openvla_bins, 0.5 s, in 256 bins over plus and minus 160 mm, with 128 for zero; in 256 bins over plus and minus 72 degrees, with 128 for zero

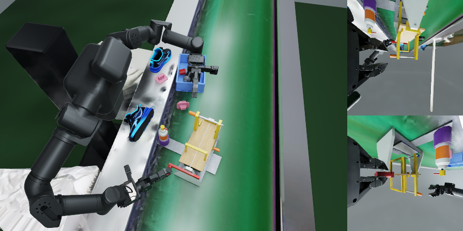R -22 273 1037, 88 -41 25, 0 -52 -86, 20. L 112 -115 1099, -9 85 -52, -1 -52 -86, 41. Camera 1197, -1 -52 -86

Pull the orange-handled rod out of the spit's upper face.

136 124 131 128 127 126 0 128 128 128 128 128 128 94
